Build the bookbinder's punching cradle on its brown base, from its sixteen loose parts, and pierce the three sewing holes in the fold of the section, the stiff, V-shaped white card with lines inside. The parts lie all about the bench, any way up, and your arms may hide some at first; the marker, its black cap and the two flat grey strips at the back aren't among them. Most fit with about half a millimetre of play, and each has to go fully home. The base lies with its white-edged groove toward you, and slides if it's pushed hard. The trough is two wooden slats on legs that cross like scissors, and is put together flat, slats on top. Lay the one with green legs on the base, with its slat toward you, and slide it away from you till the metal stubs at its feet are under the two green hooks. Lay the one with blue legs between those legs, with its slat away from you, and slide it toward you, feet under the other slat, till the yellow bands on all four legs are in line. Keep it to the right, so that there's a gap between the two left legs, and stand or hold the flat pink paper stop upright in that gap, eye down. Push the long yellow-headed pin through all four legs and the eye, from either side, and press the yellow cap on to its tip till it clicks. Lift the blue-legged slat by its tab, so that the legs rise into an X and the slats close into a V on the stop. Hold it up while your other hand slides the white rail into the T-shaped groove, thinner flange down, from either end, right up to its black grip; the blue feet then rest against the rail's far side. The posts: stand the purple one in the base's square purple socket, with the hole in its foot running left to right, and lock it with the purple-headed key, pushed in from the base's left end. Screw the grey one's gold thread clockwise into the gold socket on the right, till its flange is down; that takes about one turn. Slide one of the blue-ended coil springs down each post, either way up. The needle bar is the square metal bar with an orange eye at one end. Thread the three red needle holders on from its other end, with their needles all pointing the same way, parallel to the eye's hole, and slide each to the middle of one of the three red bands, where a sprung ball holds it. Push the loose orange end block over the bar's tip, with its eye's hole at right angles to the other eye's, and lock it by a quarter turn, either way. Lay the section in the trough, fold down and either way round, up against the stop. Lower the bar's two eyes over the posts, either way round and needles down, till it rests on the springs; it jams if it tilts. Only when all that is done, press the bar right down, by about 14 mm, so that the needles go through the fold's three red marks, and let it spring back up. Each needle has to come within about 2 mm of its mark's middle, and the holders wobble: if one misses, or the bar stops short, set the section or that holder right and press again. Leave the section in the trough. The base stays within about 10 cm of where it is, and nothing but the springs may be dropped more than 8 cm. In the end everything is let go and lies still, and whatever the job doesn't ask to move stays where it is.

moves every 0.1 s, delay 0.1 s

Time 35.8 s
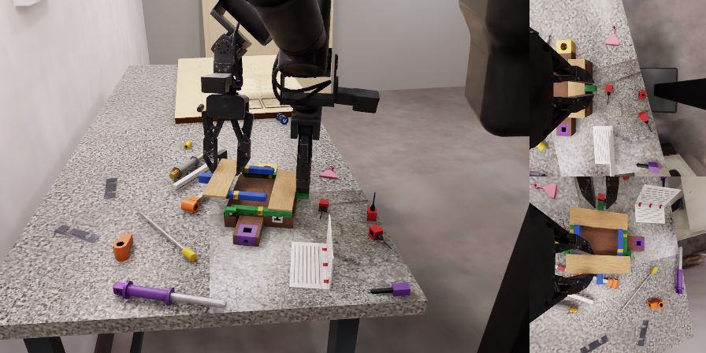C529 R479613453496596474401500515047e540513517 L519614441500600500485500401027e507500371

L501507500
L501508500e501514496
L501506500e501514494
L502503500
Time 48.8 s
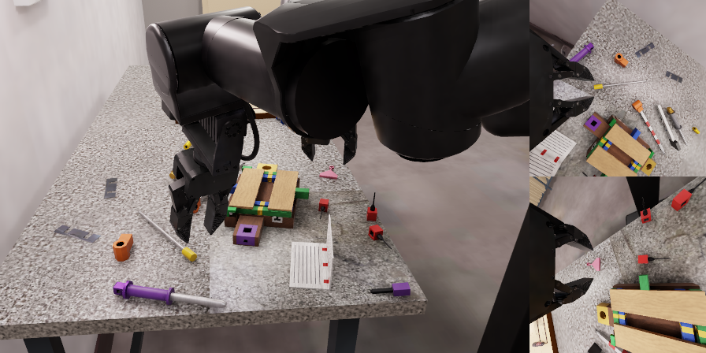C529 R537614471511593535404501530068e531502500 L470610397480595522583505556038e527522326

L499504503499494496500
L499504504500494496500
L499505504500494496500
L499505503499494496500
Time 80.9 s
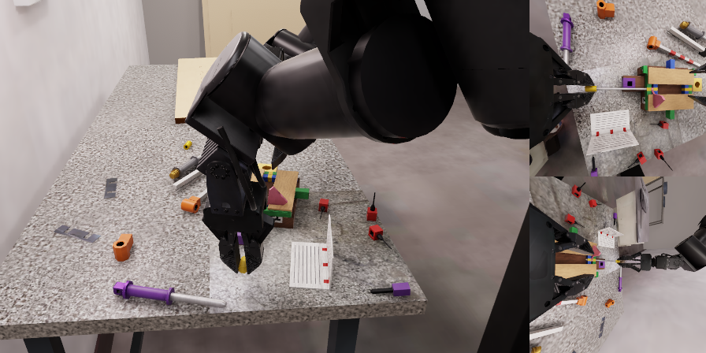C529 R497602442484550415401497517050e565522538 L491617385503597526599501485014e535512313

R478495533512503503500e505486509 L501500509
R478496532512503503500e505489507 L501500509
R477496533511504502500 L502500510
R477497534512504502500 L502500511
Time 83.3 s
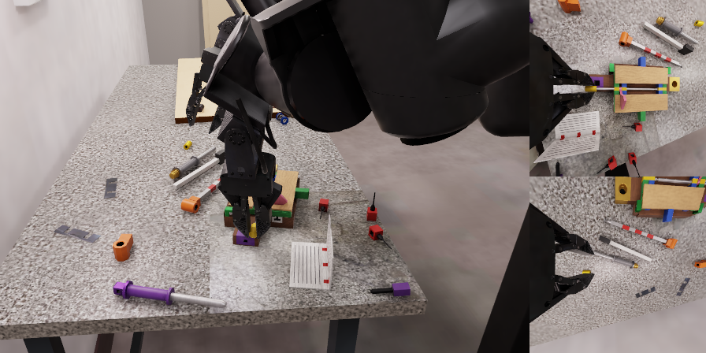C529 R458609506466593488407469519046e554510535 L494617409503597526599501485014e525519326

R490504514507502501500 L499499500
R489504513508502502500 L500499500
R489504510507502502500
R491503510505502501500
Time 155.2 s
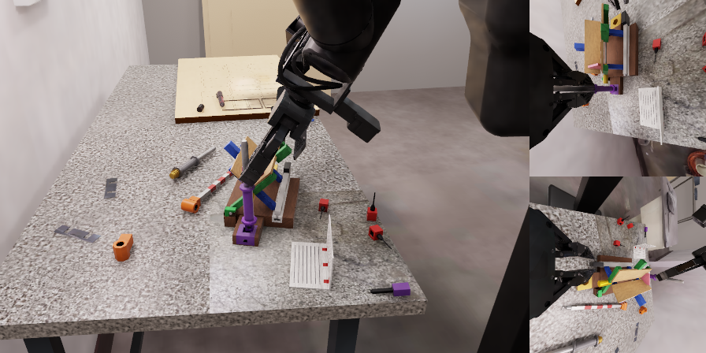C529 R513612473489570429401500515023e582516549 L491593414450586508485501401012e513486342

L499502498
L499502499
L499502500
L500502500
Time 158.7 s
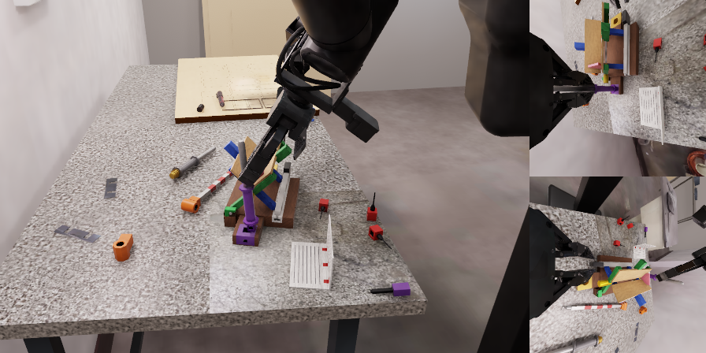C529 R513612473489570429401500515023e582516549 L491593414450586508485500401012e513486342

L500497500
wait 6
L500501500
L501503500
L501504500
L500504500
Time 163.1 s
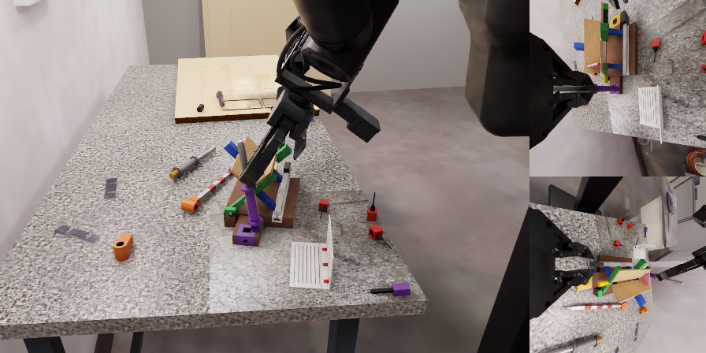C529 R513612473489570429401500515023e582516549 L491593414450586508485500401012e513486341

L500501501
hold
L500503500
L501504500
L500503500
L500503500
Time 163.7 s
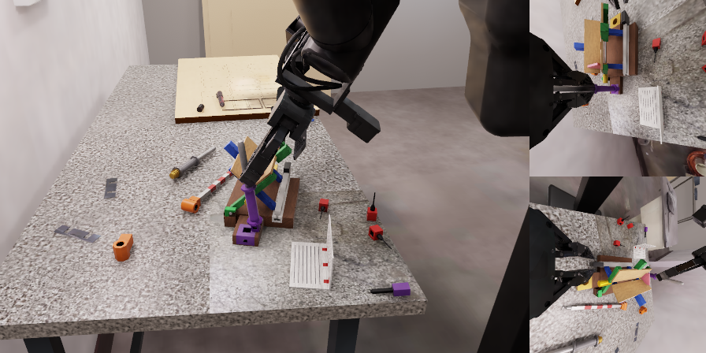C529 R513612473489570429401500515023e582516549 L491593414450586508485500401012e513486341

L500503500
L499503501
L500503501
L501502501
L503502501
L503503501
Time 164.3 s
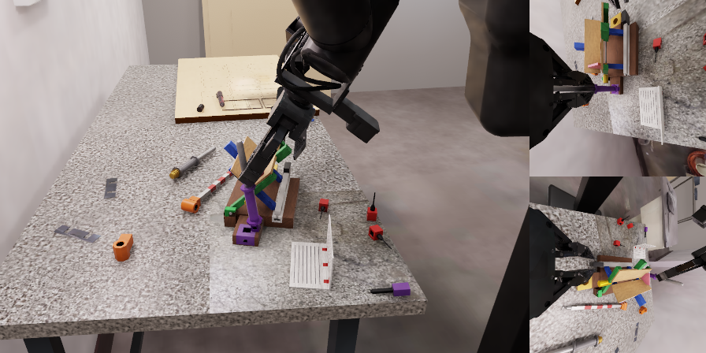C529 R513612473489570429401500515023e582516549 L491593414450586508485500401012e513486342

L503503500
L503502499
L502503498
L501503498
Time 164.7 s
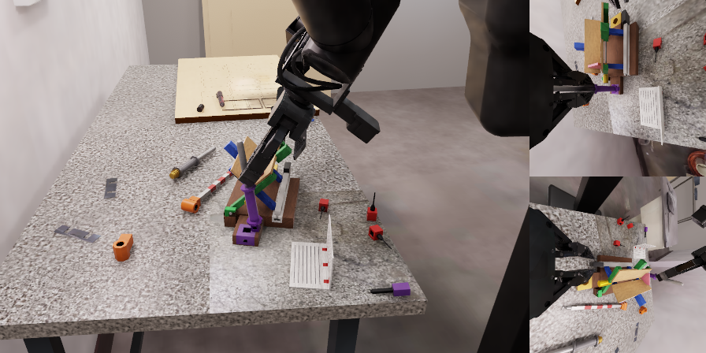C529 R513612473489570429401500515023e582516549 L491593414449586508485500401012e513486342

L501502498
L500502499
L499503500
L499503501
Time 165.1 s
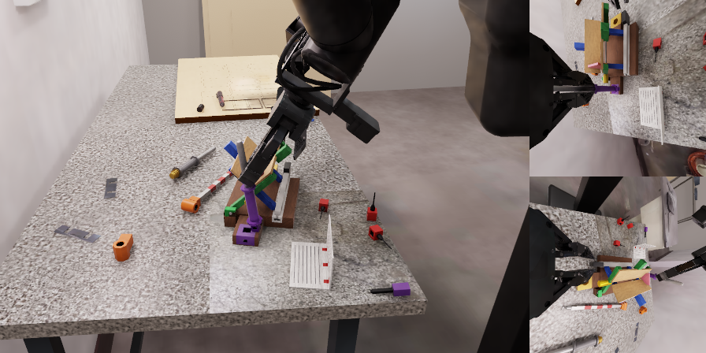C529 R513612473489570429401500515023e582516549 L491593414450586508485501401012e513486341

L500502502
L502502503
L503502502
L505503501
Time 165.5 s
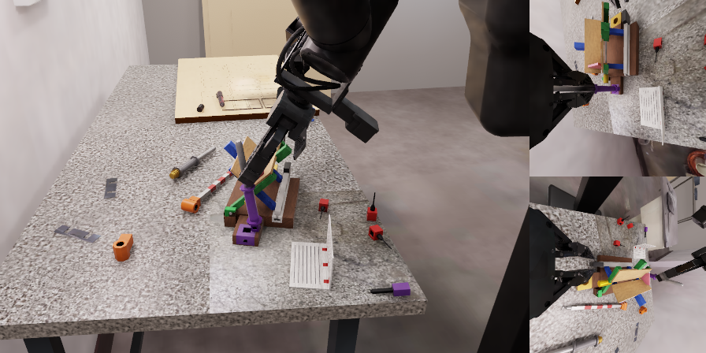C529 R513612473489570429401500515023e582516549 L491593414450586508485500401012e513486342

L505503500
L505503498
L504502497
L502502496
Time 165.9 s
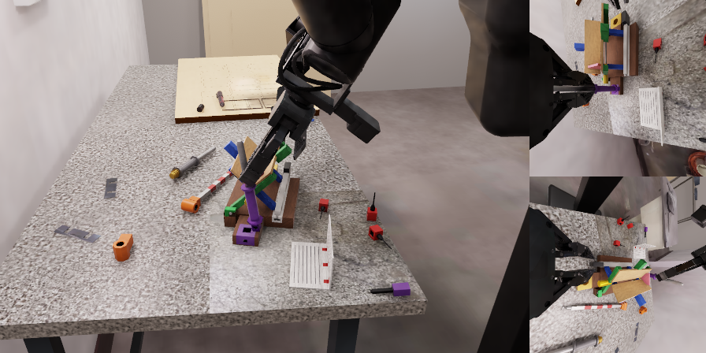C529 R513612473489570429401500515023e582516549 L491593414449586508485500401012e513486342

L501503498
L500503500
L500503500
L500504500
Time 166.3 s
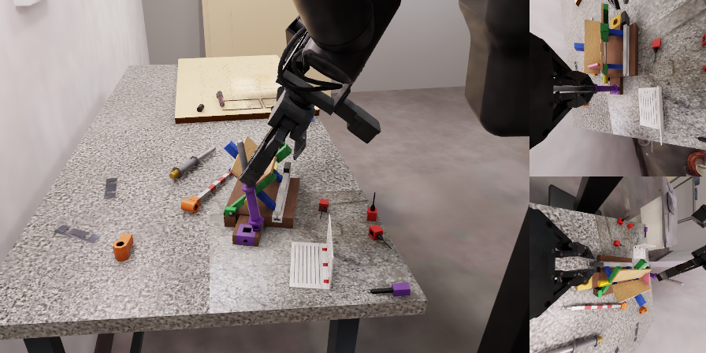C529 R513612473489570429401500515023e582516549 L491593414450586508485501401012e513486341

L500505500
L500507499
L501506499
L502506499
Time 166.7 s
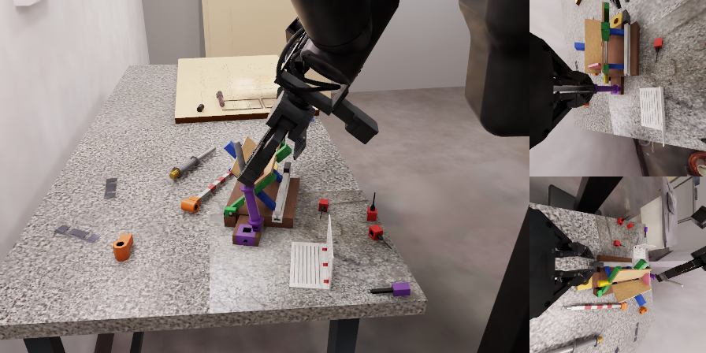C529 R513612473489570429401500515023e582516549 L490593414449586508485500401012e513486342

L503506499
L504506499
L504506499
L504506499
L504505499
L505505499
L505506499
L504506499
L504505499
L505505499
L505506499
L504503499
L504501499
L504498499
L504494499
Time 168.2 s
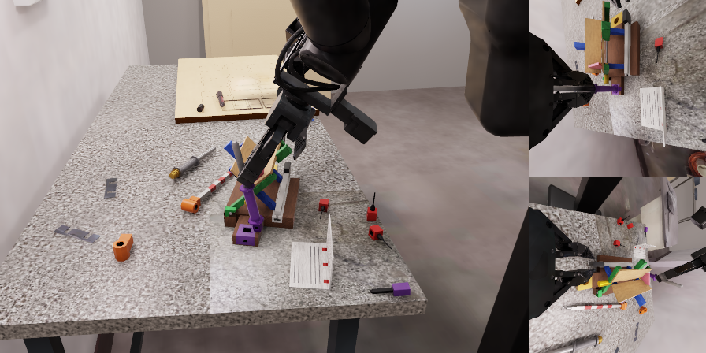C529 R513612473489570429401500515023e582516549 L490594414450586508485500401012e513486342

L501495500
L499497501
hold
hold
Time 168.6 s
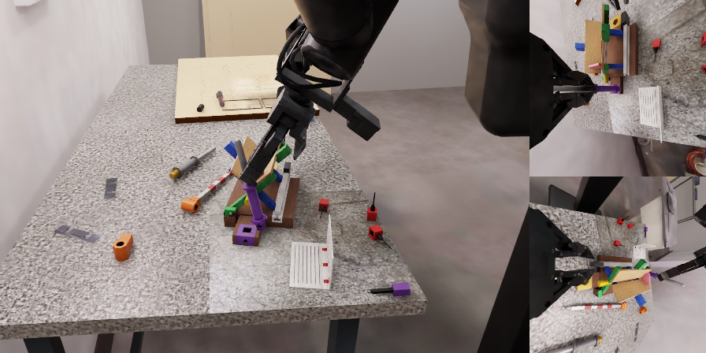C529 R513612473489570429401500515023e582516549 L491592414450586508485500401012e513485341

L499500501501500502490
L499501501501500503490
L502503499
L503503500
L501502500
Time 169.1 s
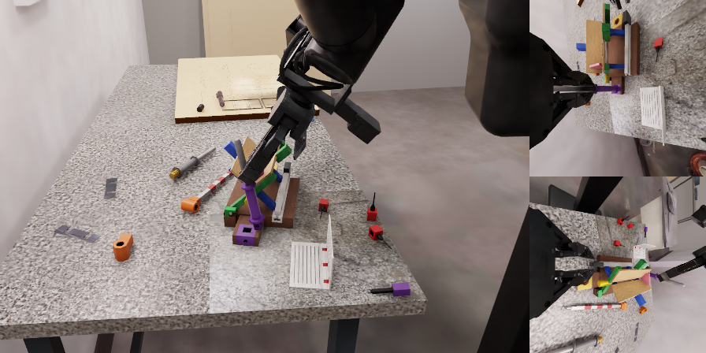C529 R513612473489570429401500515023e582516549 L491592414448585509485501401012e513486341

L501503500
L500503500
L500503501
L500502500
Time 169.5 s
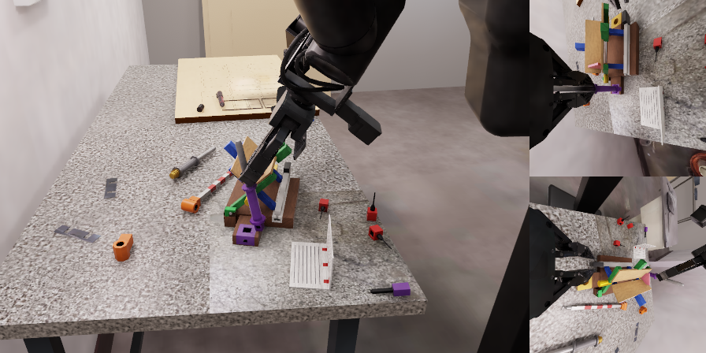C529 R513612473489570429401500515023e582516549 L491593414448585508485500401012e513486342

L499502499
L499502500
L500501502
L500501501
L499502499
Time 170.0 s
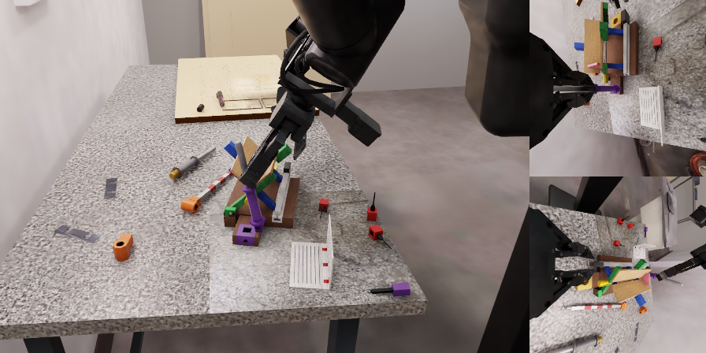C529 R513612473489570429401500515023e582516549 L491594414448585508485500401012e513487342

L499502500
L499502502
L499502501
L499503499
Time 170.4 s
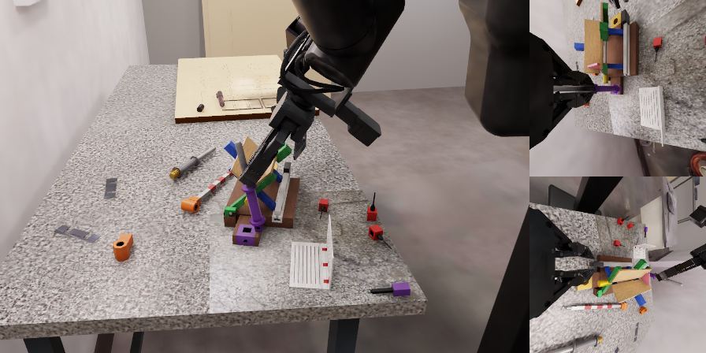C529 R513612473489570429401500515023e582516549 L491594414448585508485500401012e513487342

L499504499
L499506499
L500506499
L501505499
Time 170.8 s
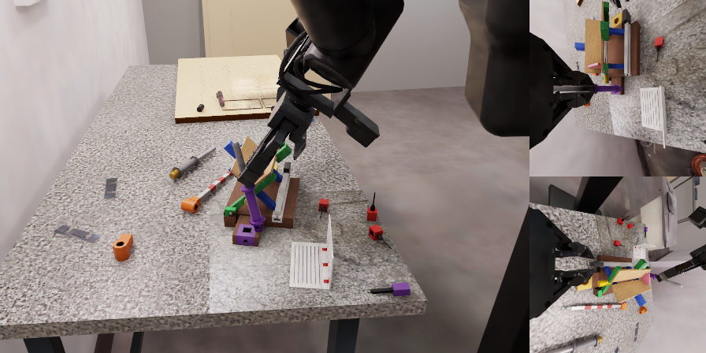C529 R513612473489570429401500515023e582516549 L490594414447585509485501401012e512487342

L503505499
L503505499
L503505499
L503505499
L503505499
L503505499
L503505499
L503505499
L503505499
L503505499
L503505499
L503503499
L503501499
L504499498
L503497499
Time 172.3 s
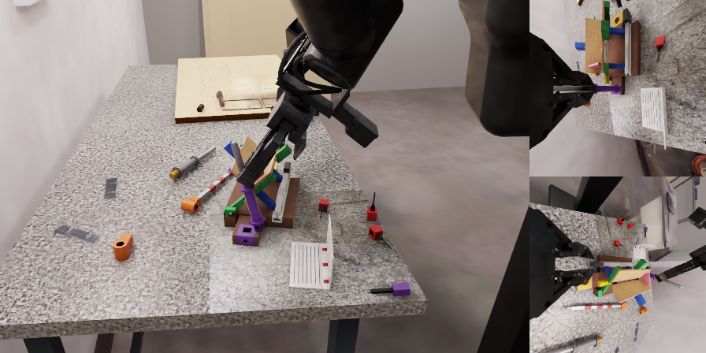C529 R513612473489570429401500515023e582516549 L490594414447585509485501401012e512487342

L501497500
hold
L500501500
L500502500
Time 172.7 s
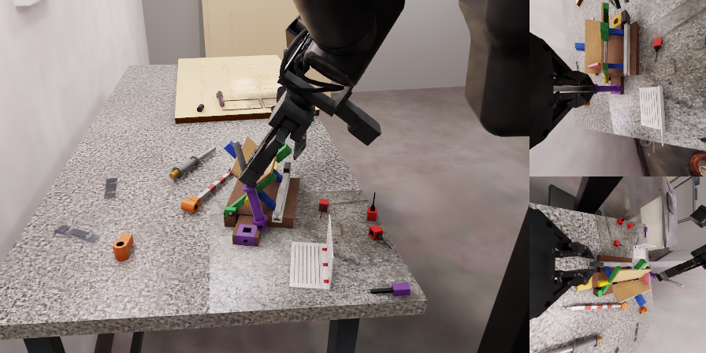C529 R513612473489570429401500515023e582516549 L491593414448585509485501401012e513486342

L501503500
L501504500
L500504500
L499502499
L499501500
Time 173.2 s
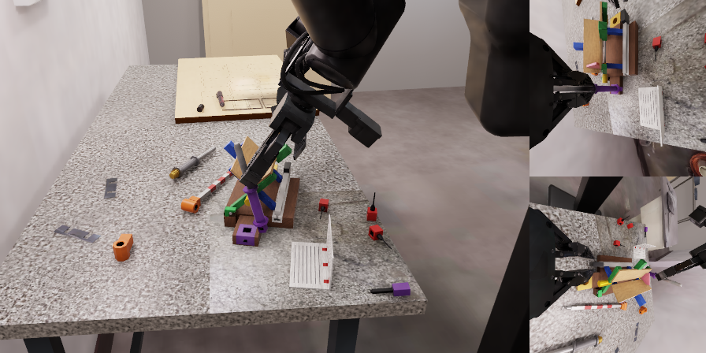C529 R513612473489570429401500515023e582516549 L491594414448585509485501401012e513487342

L499501501
hold
L500501502
L500501501
L501500501
L501500499
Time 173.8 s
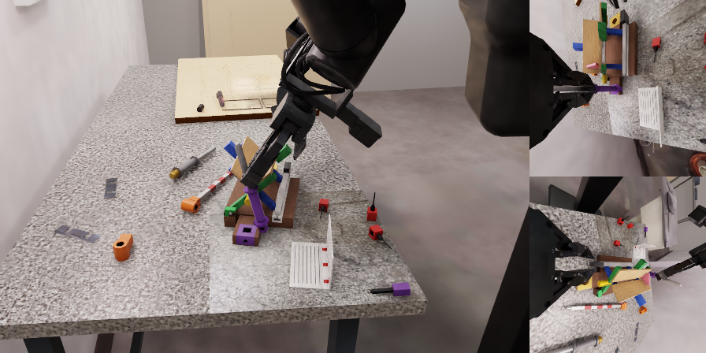C529 R513612473489570429401500515023e582516549 L491594414448585508485500401012e512487342

L501501498
L500501498
L498500498
L497500499
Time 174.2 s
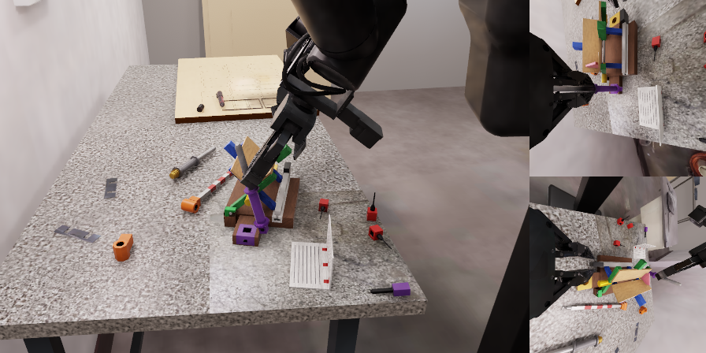C529 R513612473489570429401500515023e582516549 L492594413448585508485500401012e513487342

L496500500
L497500501
L497500503
L498500504
